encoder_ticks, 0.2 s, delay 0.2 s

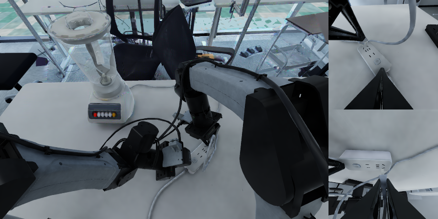R joints 23 123 96 -89 12 -24, 296 -141 77, -30 -36 -88, 77 -64 -1, 13. L joints -36 100 30 29 39 30, 231 -67 43, 11 -85 -51, -99 -11 -2, 0. Camera 83 -23 536, 58 6 -81, 8 -100 -2
2310,3446,3144,1037,2185,1770,13,1638,3186,2392,2373,2488,2392,0

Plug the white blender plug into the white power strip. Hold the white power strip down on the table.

2334,3453,3155,1016,2196,1860,0,1631,3196,2383,2370,2465,2380,0
